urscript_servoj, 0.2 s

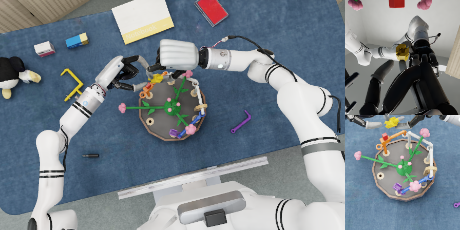R joints 71 -97 -7 -34 -100 84 52, 412 43 279, -48 67 -57, 29 73 62, 23, tips -21 101 115, -37 122 138, -30 83 79, -44 83 63, -60 81 54. L joints -22 -105 -82 -73 -135 38 212, 422 71 281, -38 -92 13, 92 -38 2, 33, tips 18 96 123, 42 125 141, 32 81 77, 43 81 61, 56 86 48. Camera 225 42 1008, 10 -2 -99, -24 -97 0
servoj([1.2365, -1.6961, -0.1278, -0.5979, -1.7388, 1.4747, 0.9067]) # right
rq_move(196) # right
set_thumb([-0.021, 0.101, 0.115]) # right
set_index([-0.037, 0.122, 0.138]) # right
set_middle([-0.030, 0.083, 0.079]) # right
set_ring([-0.044, 0.083, 0.063]) # right
set_little([-0.060, 0.081, 0.054]) # right
servoj([-0.3794, -1.8321, -1.4256, -1.2807, -2.3476, 0.6671, 3.6941]) # left
rq_move(169) # left
set_thumb([0.018, 0.096, 0.123]) # left
set_index([0.042, 0.125, 0.141]) # left
set_middle([0.032, 0.081, 0.077]) # left
set_ring([0.043, 0.081, 0.061]) # left
set_little([0.056, 0.086, 0.048]) # left

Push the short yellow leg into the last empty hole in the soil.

rq_move(255) # right
set_thumb([-0.021, 0.101, 0.116]) # right
servoj([-0.3701, -1.8454, -1.4150, -1.2981, -2.3385, 0.6456, 3.6952]) # left
rq_move(153) # left
